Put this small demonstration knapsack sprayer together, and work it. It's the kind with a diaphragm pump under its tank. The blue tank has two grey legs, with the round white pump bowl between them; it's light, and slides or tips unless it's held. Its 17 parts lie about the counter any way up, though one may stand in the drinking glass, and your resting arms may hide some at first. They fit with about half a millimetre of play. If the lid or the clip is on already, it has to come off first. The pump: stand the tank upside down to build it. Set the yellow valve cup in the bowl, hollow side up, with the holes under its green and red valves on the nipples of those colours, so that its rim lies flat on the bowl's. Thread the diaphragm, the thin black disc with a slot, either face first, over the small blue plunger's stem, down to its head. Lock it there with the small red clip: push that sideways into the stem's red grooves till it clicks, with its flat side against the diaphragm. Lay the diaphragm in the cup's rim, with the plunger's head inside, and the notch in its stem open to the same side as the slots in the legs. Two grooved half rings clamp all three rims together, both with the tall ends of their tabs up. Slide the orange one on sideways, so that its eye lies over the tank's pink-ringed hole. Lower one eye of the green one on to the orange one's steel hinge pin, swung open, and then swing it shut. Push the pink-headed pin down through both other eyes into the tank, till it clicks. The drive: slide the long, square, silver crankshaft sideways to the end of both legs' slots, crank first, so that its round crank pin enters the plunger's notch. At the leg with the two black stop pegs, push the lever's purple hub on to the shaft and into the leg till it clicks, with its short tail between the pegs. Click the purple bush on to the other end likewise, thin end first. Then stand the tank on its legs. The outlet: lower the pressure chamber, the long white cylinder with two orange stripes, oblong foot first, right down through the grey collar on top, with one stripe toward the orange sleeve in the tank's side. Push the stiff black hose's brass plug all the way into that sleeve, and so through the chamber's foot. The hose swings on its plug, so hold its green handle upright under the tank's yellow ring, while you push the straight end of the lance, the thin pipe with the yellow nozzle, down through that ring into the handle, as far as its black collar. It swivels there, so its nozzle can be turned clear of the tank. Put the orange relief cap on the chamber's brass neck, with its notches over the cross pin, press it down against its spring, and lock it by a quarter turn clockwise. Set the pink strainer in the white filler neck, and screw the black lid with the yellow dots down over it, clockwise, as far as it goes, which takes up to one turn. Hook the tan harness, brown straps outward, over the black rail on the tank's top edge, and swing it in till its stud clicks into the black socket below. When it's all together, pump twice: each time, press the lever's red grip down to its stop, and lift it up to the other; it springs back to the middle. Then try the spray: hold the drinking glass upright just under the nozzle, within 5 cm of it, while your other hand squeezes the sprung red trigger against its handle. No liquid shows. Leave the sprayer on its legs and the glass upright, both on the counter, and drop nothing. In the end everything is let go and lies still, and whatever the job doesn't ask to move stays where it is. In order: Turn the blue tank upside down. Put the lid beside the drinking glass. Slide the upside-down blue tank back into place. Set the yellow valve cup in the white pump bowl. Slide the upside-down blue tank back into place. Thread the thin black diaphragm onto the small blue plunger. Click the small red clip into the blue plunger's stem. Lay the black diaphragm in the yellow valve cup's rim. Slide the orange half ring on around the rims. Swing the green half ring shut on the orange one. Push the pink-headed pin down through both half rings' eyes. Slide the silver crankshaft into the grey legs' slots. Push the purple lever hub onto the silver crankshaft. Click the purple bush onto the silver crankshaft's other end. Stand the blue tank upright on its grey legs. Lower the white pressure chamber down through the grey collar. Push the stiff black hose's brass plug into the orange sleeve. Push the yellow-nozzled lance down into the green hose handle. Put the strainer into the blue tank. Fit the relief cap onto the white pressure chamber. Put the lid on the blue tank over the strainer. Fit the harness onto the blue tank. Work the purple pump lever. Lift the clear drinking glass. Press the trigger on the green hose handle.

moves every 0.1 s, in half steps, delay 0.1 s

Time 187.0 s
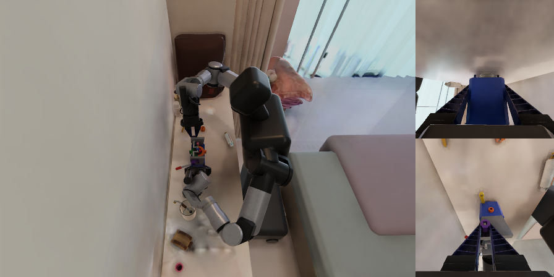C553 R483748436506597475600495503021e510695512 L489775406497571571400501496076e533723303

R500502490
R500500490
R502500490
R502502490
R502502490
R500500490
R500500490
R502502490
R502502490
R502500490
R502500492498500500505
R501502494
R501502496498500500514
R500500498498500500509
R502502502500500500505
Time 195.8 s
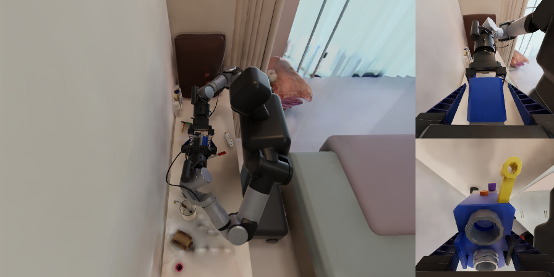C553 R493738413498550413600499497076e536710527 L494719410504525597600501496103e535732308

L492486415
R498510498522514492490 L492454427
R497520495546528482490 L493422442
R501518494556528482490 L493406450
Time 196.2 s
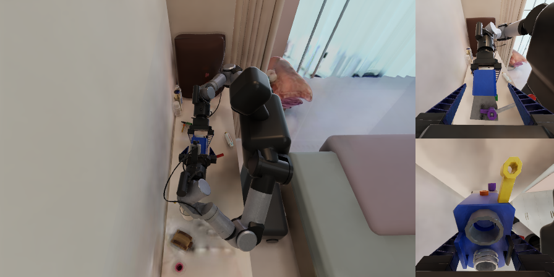C553 R493739412494562421599493486076e530705525 L493709396504525597600499496103e537726303

R499522494563532482490e390444436 L493406450
R493522495565536482490e372454404 L494446468
R491520494567536482490e367454375 L496486489
R489518494564534484490e382452353 L498506498
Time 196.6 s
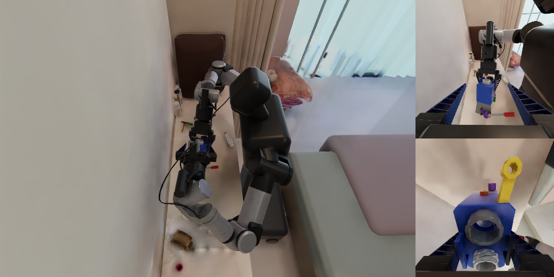C553 R494745411493590456591488459076e511695510 L492697390503525597600501497103e534718300

R487514493560530485490 L498504498
R488520498552528486490 L498504498
R488522498547526487490 L498504498
R489538502530518492490 L498504498
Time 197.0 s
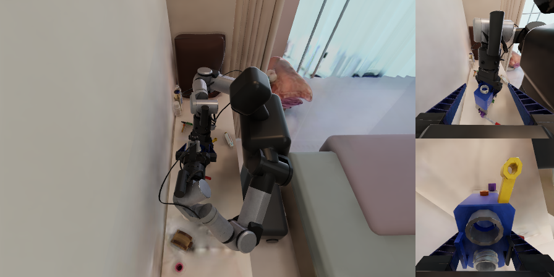C553 R493748410499600494580497439076e496688486 L492697390503525597600500497103e534718300

R489550502515510497490e494496470 L500506498
R493536507506506499490e499494494 L500504500
R495512507
R493500505
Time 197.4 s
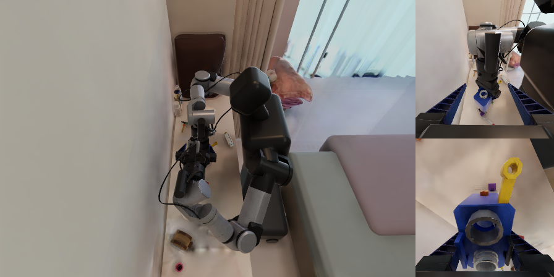C553 R493755410501600499577499436076e494687479 L492697390503525597600500497103e534718300

R493500505
R493500505
R493502505
R493502505
R495500503
R497500504
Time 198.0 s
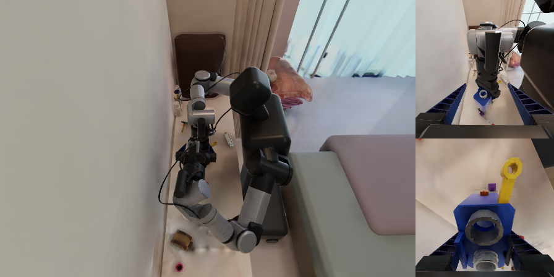C553 R492755410500600500577500436076e494687479 L492697390503526597600500497103e534719300

R497500504
R497500504
R497500504
R497500504
R497502504
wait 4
R500510502
R501518504
R502520502
R502518500
R502510498e500492500
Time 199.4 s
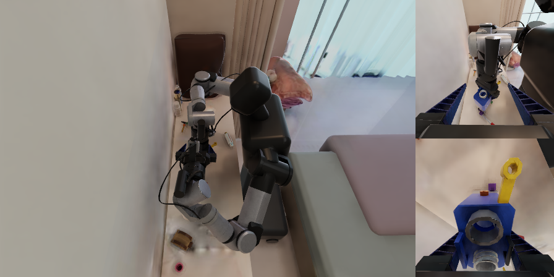C553 R492758411500600500577500436076e494688479 L492697390503526597600500497103e534719300

R502504498e500488498
hold
hold
hold
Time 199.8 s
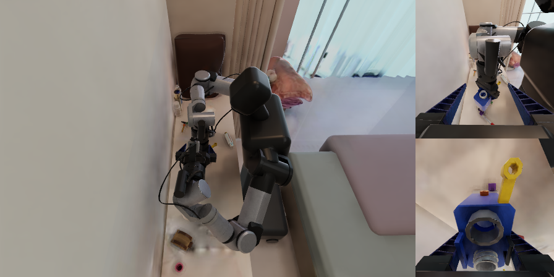C553 R492759411500600500577500436076e494687480 L492697390503526597600500497103e534719300

hold
R500498498500500502524
R500498498500500502524
R500500500500500500520
hold
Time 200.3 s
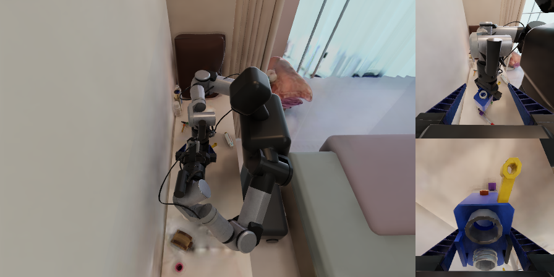C553 R492758411499600500577500436098e494686479 L492697390503526597600500497103e534719300

hold
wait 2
R502464500
R502428500
R504412513501492494500
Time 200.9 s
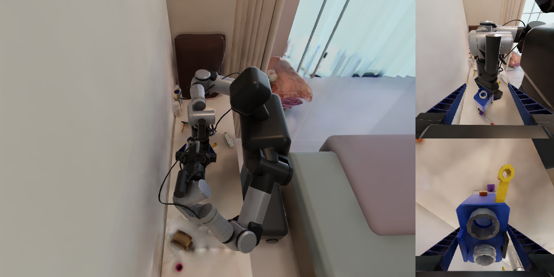C553 R493751411500600500577500436098e495684480 L492697390503526597600500497103e534719300

R515416529503486484500
R529434559501476472492
R544450580497466463492e520478563
R546494590486464475489e536496601
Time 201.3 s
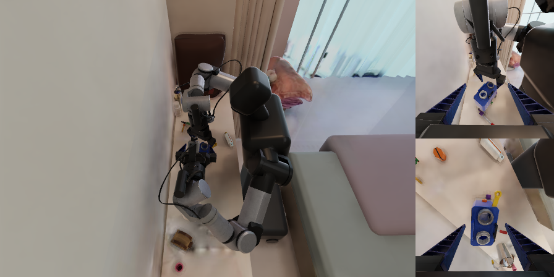C553 R500738422520598502586483452091e499679489 L492697390503526597600500497103e534719300

R543530586477464494493
R554560588469460502490
R557570586464458509493
R565574584463462511490
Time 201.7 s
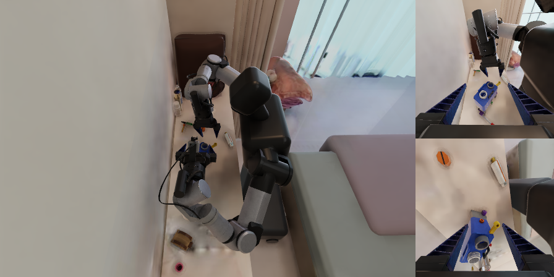C553 R508747439520597486596477484079e515681513 L492697390503526597600500497103e534719300

R572572579463464513493
R579570574462466515490
R586570572464468516493
R594570571464468516490
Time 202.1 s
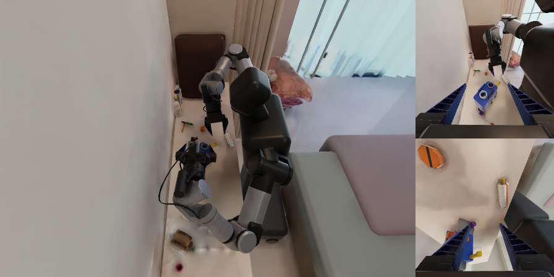C553 R522760453515592465598489515067e543675531 L492697390503526597600500497103e534719300

R602574575462466519493e585408484
R573554557473478513500e550440485
R545538543484490509500e529462489
R523522527495498503500e513482494
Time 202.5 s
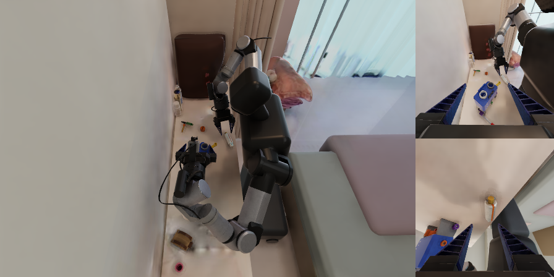C553 R533768461515586452595501531061e556664531 L492697390503526597600500497103e534719300

R508506510
hold
hold
hold
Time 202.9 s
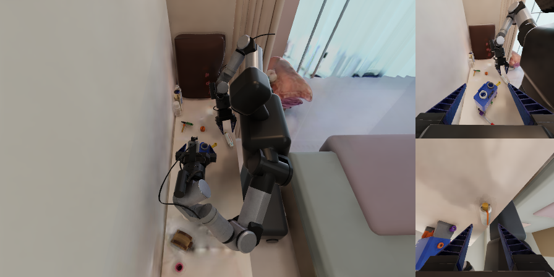C553 R534769463515586452595501530061e556664530 L492697390503526597600500497103e534719300

R504520491502500498483
R508538481505500497483
R510540471500498498491
R509538473
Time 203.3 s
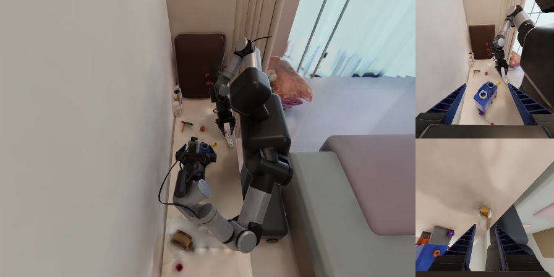C553 R535775460516587454595499531045e554669532 L492697390503526597600500497103e534719300

R508526481
R504512491
R501504496
hold
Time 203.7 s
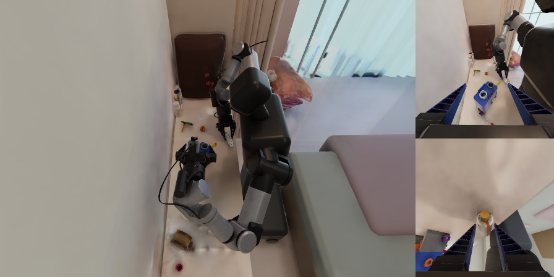C553 R536779458516587453595499531045e552674533 L492697390503526597600500497103e534719300

R500502498500502500460
R500502498500502500460
R502500498498500500470
R502500498498500498472
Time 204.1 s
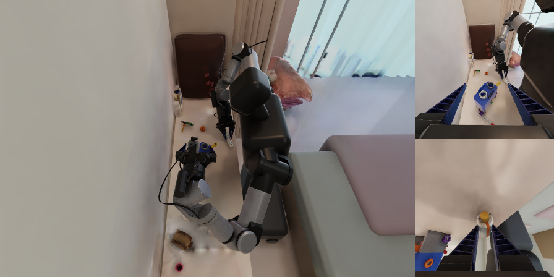C553 R536779457516587453595499531030e552674533 L492697390503526597600500497103e534719300

R500500500500500498471
R500500500500500500471
hold
hold
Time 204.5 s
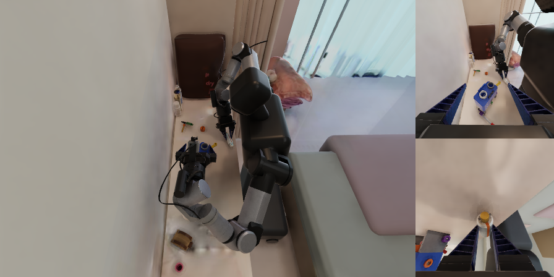C553 R536779458516587453595499531030e552674533 L492697390503526597600500497103e534718300

hold
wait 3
R499466496502496502490 L502508492493486460496
R497432493502490502490 L505514487487470420500
R472416476505456517490 L505518487485466410492
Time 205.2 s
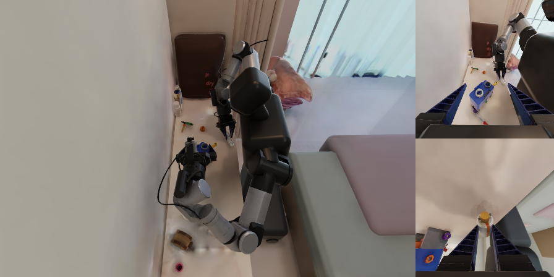C553 R536772457517587454594499533030e550674533 L493699388501529596595471508100e536714297

R452414462509424528490 L505518487487468410494
R435410447507408538490 L502516488489466410492
R429412444507404540490 L498514487489464410495
R428414439502404543490e341586427 L498512489489464408493
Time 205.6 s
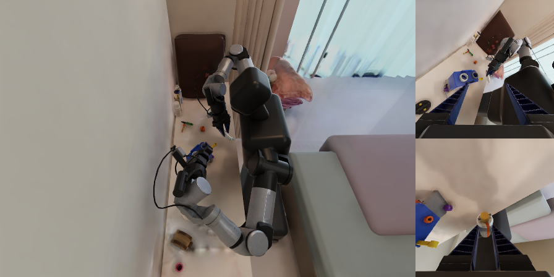C553 R527755448521594472557512582030e534682528 L494702386500538593552421532091e541701292

R429414433496404544490e355548405 L496512491489462408495
R431418426483406544490 L497510495491460411493
R434420420475406544490 L500506498493460411495
R434432422481408543490 L508506502495460409492
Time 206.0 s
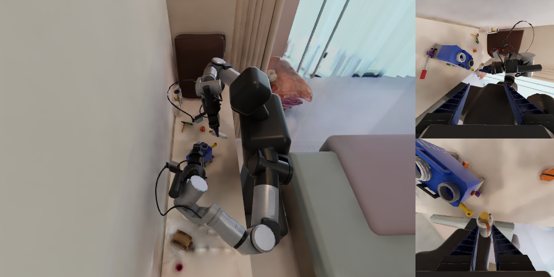C553 R513739434510596473483528595030e510690511 L494704385502543590480412542083e545689290

R432442422488406540490 L511506504497460408495
R429452423499404538490e446458402 L516512513497460408493
R425458424505404540490e458446402 L517516519498460406495
R453476456505446525490 L508526530495468407492e481506502
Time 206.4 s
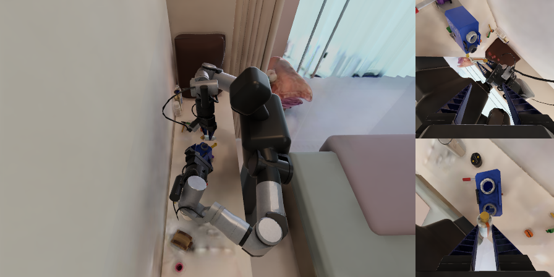C553 R499729418500596474418516555030e499685495 L497705388504542591418450527074e546683290

R486492487501488506490 L497532538495472409495e454546505
Re508470512 L486530550495478411493
Re511462514 L478534553493480411495
R496498501 L473538558493482409493
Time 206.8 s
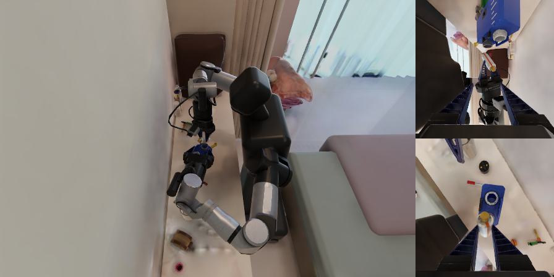C553 R497728416500597474415513550030e498680491 L495713397516540590402517510065e537689293

L473540558493480407495
L483524533496488446500
Re506482503 L492506509500498488500
Re506484503 L494496501
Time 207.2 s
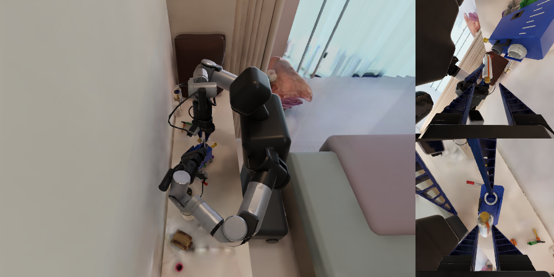C553 R497728416500596474415513550030e499678492 L492718404524534591416555502061e527696297

L496498501
hold
hold
hold
L503508517500496500483
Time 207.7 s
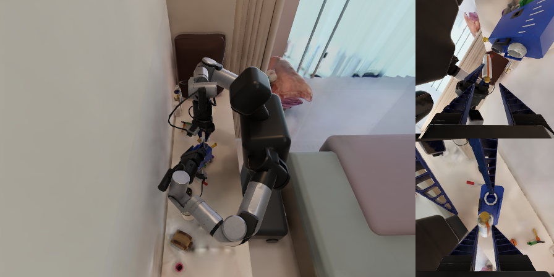C553 R497728416499597474415513551030e499676492 L492718404524534591416555502061e527696298

L510516532500494498483
L520520543500498498490
L518520546
L512510533
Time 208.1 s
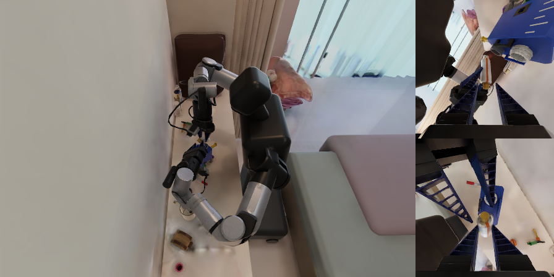C553 R497728416499597474415513551030e499676492 L494722412522534592417555499044e526698298

L507502518
L501500506
hold
L502500500500500500460
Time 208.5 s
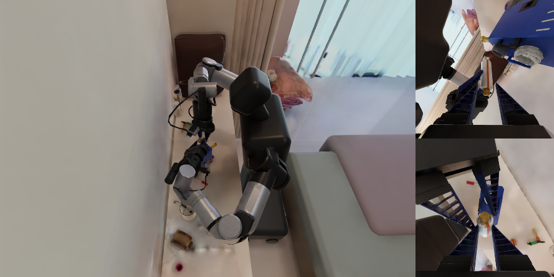C553 R497728416499597474415513551030e499676492 L494722414522534592417555500044e524699299

L502500500500500500460
L502500500500500500470
L500500500500500500471
L500500500500500500471
L500500500500500500471
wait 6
R500500500500500500514
R500500500500500500513
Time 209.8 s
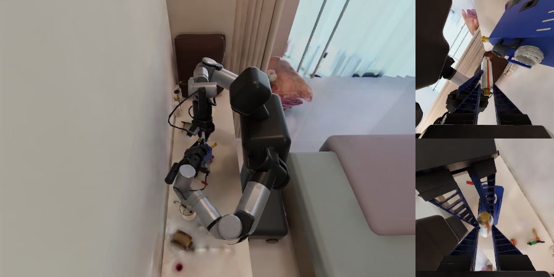C553 R497728416499597474415513551030e499676492 L494722414522534592417555500030e524699299

R500500500500500500511
hold
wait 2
R500456512
R501412525
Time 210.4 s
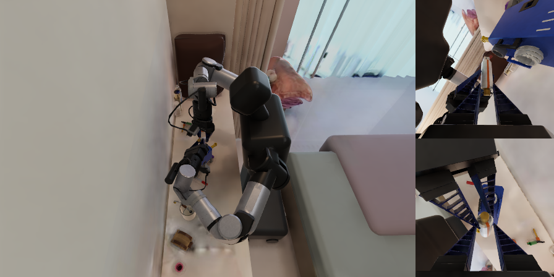C553 R498726417500597474415514550041e501674494 L494722414522534592417555500030e523698300

R498394555 L508486510483518523490
R498400583e550442558 L516472521469536545490
R498402595e561442565 L514460525465542556490
R498402595 L510472520462542558490
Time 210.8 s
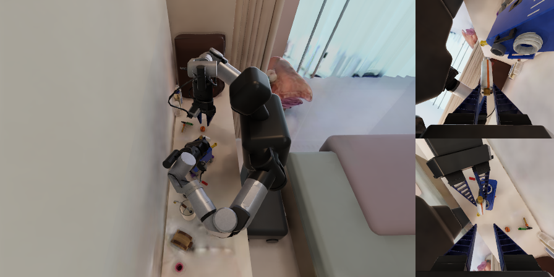C553 R498704432500597474415513550041e507665500 L497719417528556578406534510030e515690307

R500442555 L507480516463546556490
R497482514 L508484514465548552490
Re517478505 L504504511472540541490
Re523474508 L502520509476530530490
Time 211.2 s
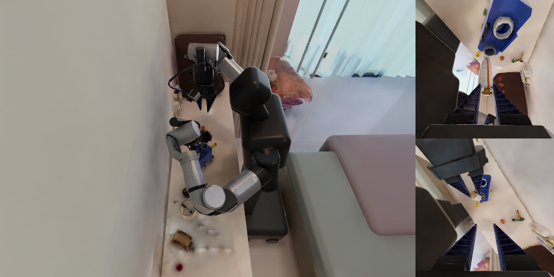C553 R498697439500596474414513550041e513660505 L499717419524582552407504536030e505680320

L500516502487516516490
L500502502497504506490
hold
hold
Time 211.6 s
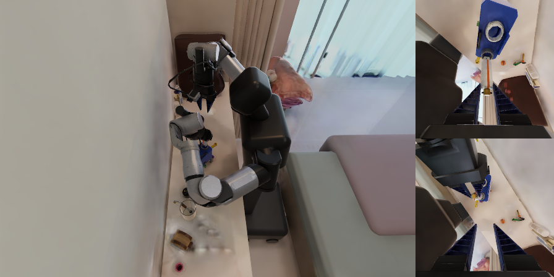C553 R498697439499597474415513551041e518659509 L499720419522586545409501542030e503677325

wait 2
R486540530484540499500 L498516500502502502490
R470582561469578500500 L496534499
R466606581470594498505 L499528496
R471606578470592496500 L502510498
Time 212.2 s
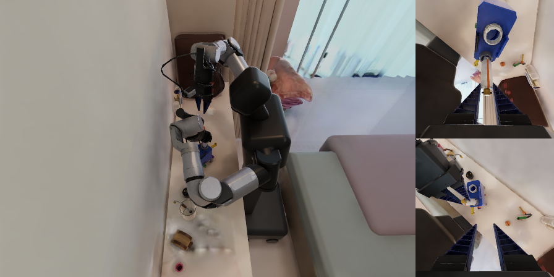C553 R492709448483590460445525580043e533663522 L499724419521586546409499542030e503679325

R470610580481592494505
R470614582491596492500
R472614574501592486500 L500504500
R470612570506588479500 L500508500
